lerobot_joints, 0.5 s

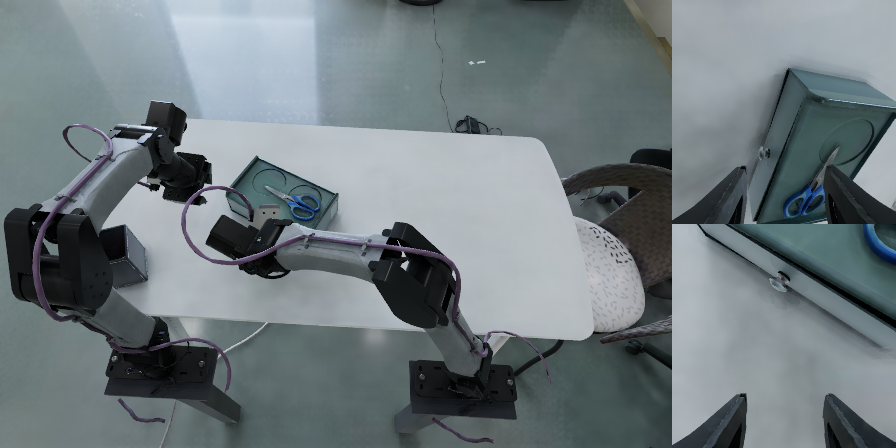R joints 70 122 95 -43 26 59, 236 117 108, 52 14 -84, 13 -99 -8, 40. L joints -4 90 72 -55 9 -85, 340 261 168, 28 -18 -94, 94 -15 31, 40. Camera -171 -38 918, 51 1 -86, 5 -100 2
{"right_j1.pos": 69.8, "right_j2.pos": 121.8, "right_j3.pos": 95.3, "right_j4.pos": -43.3, "right_j5.pos": 26.4, "right_j6.pos": 59.3, "right_grip.pos": 44, "left_j1.pos": -3.7, "left_j2.pos": 89.9, "left_j3.pos": 72.1, "left_j4.pos": -54.8, "left_j5.pos": 9.5, "left_j6.pos": -85.0, "left_grip.pos": 45}

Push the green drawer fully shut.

{"done": true}
